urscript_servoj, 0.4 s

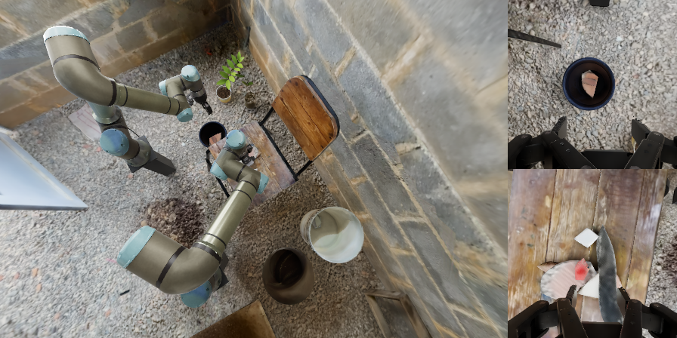R joints 119 -67 97 -121 -90 -66, 467 20 534, -1 -1 -100, -100 -9 1, 57. L joints 81 -70 127 -146 -95 -13, 464 429 419, -3 -7 -100, -9 99 -7, 86. Camera 387 -241 1620, 10 16 -98, 84 -54 -1
servoj([2.0727, -1.1626, 1.6932, -2.1082, -1.5779, -1.1524]) # right
rq_move(88) # right
servoj([1.4195, -1.2300, 2.2155, -2.5457, -1.6577, -0.2272]) # left
rq_move(4) # left

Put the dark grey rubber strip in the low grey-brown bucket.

servoj([2.2202, -1.1792, 1.6782, -2.0830, -1.5754, -1.0089]) # right
rq_move(87) # right
rq_move(3) # left
